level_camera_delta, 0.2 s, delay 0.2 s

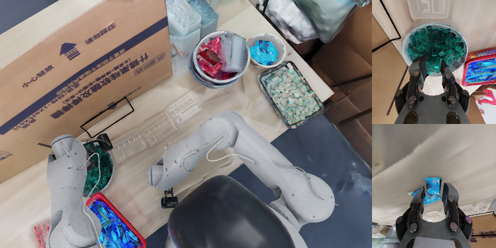R -88 1283 83, -1 100 1, -100 -1 -9, 43. L -392 1183 148, 0 100 0, 49 0 -87, 30. Camera 1306, 0 97 25, 100 0 0

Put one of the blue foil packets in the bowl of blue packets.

R501510497499500500501 L500500500500500500501
